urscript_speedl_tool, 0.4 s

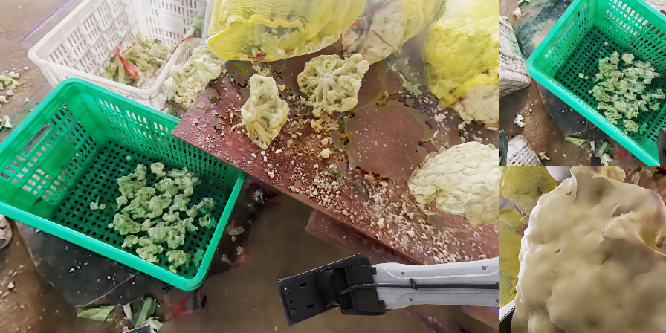R 589 408 177, -10 43 90, 32 87 -38, 72. L -317 257 113, -16 88 46, 95 1 31, 98. Camera 566, 14 90 41, 99 -15 0

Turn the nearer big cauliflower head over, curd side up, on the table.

speedl(in_tool([-0.012, 0.013, 0.014, 0.14, 0.00, 0.09]), a=5) # right
rq_move(169) # right
speedl(in_tool([0.000, 0.000, 0.000, 0.00, 0.00, 0.00]), a=5) # left
rq_move(0) # left
